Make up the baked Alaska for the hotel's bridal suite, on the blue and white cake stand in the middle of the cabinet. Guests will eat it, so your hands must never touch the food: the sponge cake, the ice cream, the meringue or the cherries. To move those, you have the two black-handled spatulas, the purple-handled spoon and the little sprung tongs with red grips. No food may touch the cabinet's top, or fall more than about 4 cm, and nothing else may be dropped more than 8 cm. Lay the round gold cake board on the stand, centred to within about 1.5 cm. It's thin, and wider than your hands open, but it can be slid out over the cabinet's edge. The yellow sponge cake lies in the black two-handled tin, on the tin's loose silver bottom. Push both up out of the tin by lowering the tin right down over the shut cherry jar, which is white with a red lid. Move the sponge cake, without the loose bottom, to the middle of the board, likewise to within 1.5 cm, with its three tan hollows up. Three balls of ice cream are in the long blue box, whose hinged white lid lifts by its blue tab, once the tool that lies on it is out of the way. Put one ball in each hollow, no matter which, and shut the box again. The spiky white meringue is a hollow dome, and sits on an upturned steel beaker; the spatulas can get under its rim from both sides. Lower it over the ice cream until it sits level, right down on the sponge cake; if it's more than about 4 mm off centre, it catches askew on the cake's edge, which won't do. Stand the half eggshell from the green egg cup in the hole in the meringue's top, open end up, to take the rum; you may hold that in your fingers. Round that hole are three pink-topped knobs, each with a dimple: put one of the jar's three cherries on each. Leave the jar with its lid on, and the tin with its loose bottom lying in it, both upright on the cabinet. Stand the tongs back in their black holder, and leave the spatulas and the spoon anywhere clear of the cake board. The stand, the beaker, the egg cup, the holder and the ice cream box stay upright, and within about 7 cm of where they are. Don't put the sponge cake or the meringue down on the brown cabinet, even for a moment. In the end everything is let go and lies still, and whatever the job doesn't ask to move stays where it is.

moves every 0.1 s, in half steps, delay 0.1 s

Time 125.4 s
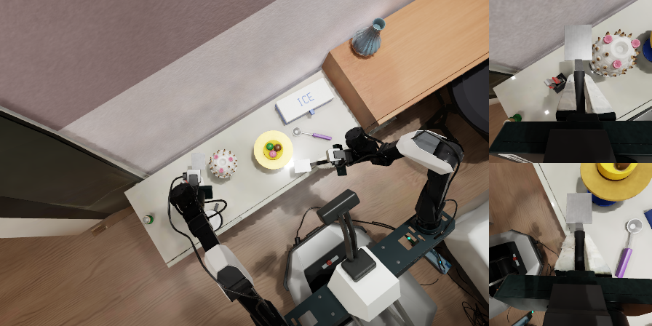C581 R566830300426566493491501600016 L458816286496575566600501505016

R432482454501514506490 L497574495
R429494454499514504490 L501570496
R451494468499508504490 L501542498
R448494475499508504490 L501532498
R436492483500516503490 L499524502
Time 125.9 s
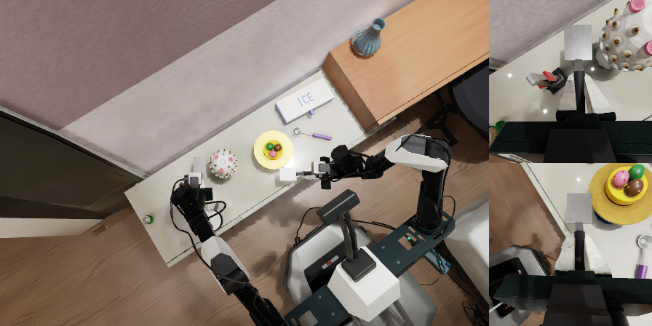C581 R553829292425566502503500600016 L458829285497576565600500505016

R419492475499516504490 L500528500
R448494481499510504490 L501522498
R448498488499508504490 L501514498
R436502496500514503490 L500504500
R420506491500516503490
